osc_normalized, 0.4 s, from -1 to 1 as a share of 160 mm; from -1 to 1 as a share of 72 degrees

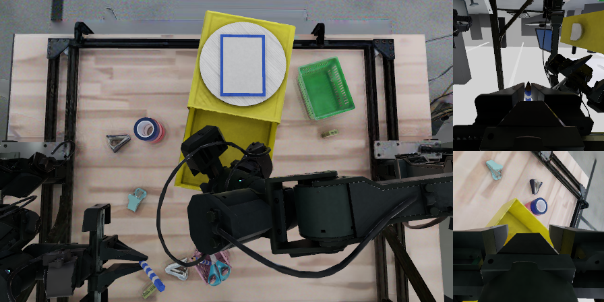R -5 48 257, 22 62 -75, 76 37 53, 57. L -156 147 253, -1 -100 0, 100 -1 -1, 9. Camera 1 3 699, 8 -2 -100, 0 -100 2

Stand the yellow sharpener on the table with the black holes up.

[0.096, -0.084, -0.039, -0.071, 0.187, -0.098, -0.46, 0.000, 0.000, 0.000, 0.000, 0.000, 0.000, 1.00]
